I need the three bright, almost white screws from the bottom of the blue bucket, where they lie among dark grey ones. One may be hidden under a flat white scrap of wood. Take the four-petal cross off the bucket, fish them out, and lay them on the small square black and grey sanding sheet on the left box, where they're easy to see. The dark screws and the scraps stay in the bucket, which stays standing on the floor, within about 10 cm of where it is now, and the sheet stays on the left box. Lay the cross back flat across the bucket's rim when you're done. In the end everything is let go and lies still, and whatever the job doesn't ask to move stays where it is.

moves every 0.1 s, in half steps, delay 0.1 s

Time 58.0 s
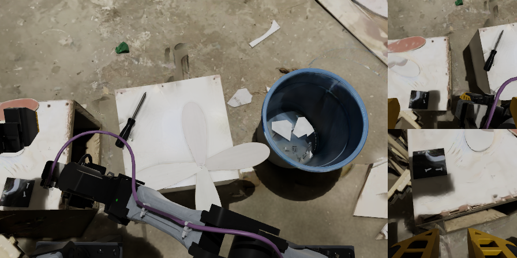C577 R426693261426566511524511596021 L418625283497589545600503501093

R691510553470544464500
R691502555472548468500
R692502557473552471500
R695506556473554471500
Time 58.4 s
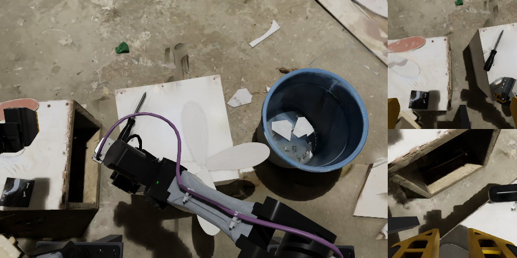C577 R456693271442580517547516587021 L418625283497589545600503501093

R697510552471558472500
R698512548471560474500
R700512544469564476500
R698512542469568476500
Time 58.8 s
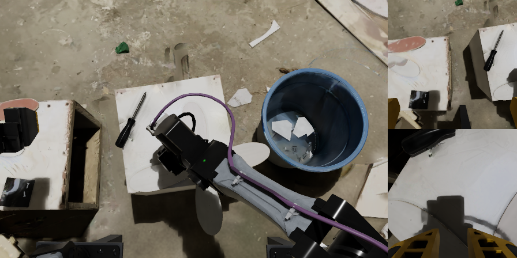C577 R486692281458588522572517567021 L418625283497589545600503501093

R699510540468572478500
R699512536468574480500
R700512532466576482500
R698512530466578484500
